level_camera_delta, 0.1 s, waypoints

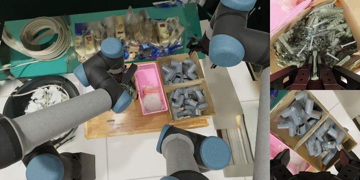R 248 627 370, 0 100 -1, 82 -1 -57, 85. L -90 831 374, -1 100 -1, -48 -1 -88, 6. Camera 933, -1 93 37, 100 1 0

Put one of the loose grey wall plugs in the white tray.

R500500500 L501481501500500500495
